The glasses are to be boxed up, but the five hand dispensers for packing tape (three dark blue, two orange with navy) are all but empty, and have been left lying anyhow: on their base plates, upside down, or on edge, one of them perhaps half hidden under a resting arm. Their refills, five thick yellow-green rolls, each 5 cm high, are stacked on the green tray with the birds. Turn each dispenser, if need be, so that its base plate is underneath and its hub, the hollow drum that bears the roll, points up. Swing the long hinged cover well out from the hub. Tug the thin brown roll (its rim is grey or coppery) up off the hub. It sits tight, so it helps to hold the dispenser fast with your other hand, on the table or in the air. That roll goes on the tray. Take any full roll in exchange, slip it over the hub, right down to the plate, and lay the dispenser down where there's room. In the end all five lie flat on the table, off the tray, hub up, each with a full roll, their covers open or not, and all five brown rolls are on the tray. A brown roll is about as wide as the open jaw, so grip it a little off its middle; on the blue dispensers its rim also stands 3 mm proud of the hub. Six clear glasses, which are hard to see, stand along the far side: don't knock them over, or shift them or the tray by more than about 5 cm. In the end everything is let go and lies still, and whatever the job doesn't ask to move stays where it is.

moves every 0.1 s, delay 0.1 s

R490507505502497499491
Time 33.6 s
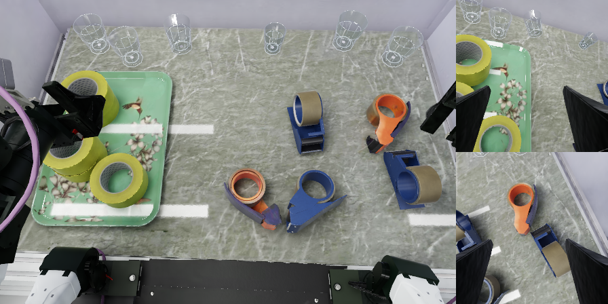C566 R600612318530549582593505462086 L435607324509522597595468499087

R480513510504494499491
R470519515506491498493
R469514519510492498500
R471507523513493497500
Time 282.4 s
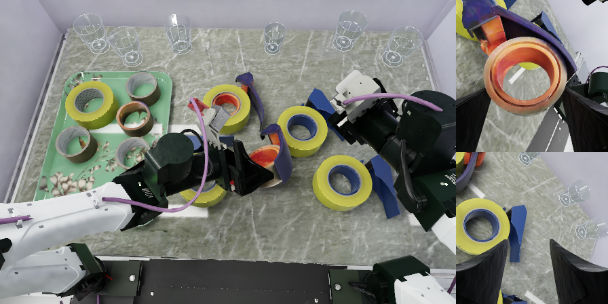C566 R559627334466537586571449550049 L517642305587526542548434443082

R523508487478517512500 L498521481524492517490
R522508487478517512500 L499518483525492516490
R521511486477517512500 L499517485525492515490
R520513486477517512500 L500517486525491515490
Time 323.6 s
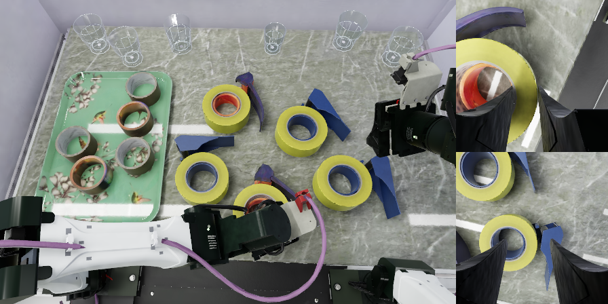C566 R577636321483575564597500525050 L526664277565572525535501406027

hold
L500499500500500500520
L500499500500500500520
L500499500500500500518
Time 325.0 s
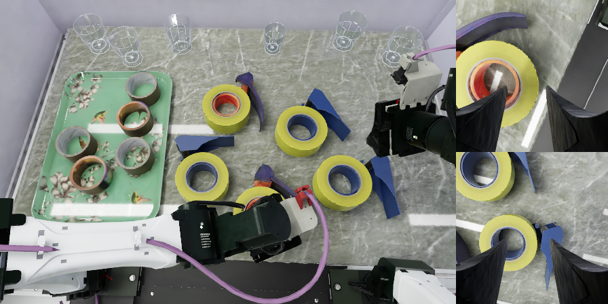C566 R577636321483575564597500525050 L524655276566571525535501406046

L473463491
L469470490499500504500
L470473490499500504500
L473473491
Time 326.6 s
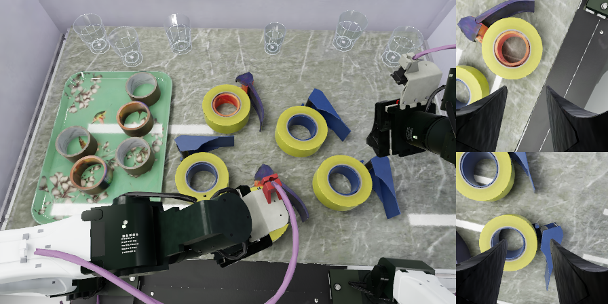C566 R577636321483575564597500525050 L509636273565571526536501407046

hold
hold
hold
hold
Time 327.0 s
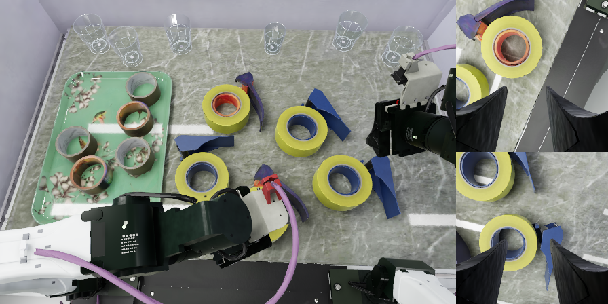C566 R577636321483575564597500525050 L509636273565571526536501407046

hold
hold
hold
hold
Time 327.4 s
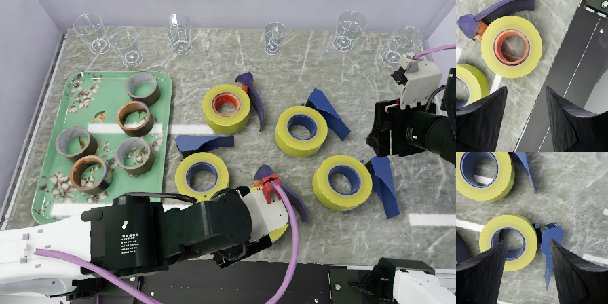C566 R577636321483575564597500525050 L509636273565571526536501407046

hold
hold
hold
hold
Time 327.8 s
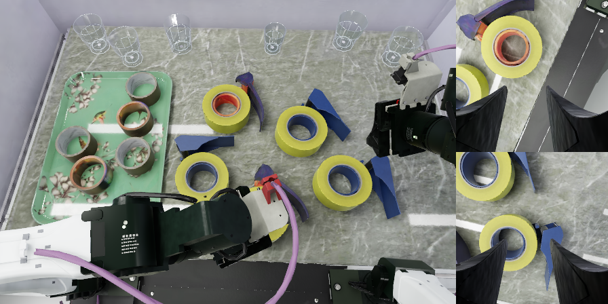C566 R577636321483575564597500525050 L509636273565571526536501407046

hold
hold
hold
hold
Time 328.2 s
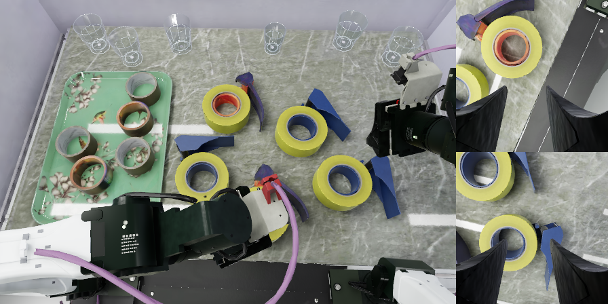C566 R577636321483575564597500525050 L509636273565571526536501407046

done
